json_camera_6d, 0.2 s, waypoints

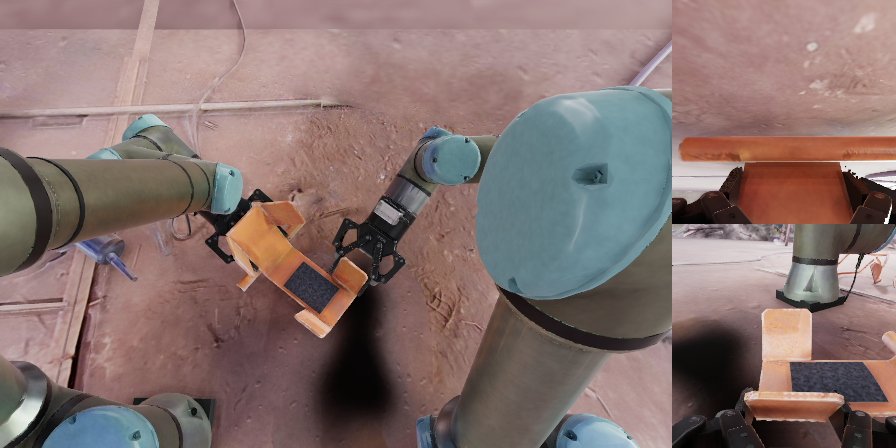R 22 106 740, -57 82 11, -79 -58 22, 63. L -124 53 744, 70 68 20, 61 -72 31, 81. Camera 766, -1 -40 -92
{"right": {"position": [0.022, 0.106, 0.740], "rotation": [-0.245, -0.040, -0.969, -0.786, -0.577, 0.222], "gripper": 0.063}, "left": {"position": [-0.124, 0.053, 0.744], "rotation": [-0.362, 0.094, 0.927, 0.614, -0.724, 0.314], "gripper": 0.081}}

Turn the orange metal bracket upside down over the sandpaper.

{"right": {"position": [0.024, 0.101, 0.730], "rotation": [-0.229, -0.032, -0.973, -0.789, -0.579, 0.205], "gripper": 0.023}, "left": {"position": [-0.123, 0.048, 0.731], "rotation": [-0.368, 0.088, 0.926, 0.614, -0.725, 0.313], "gripper": 0.041}}
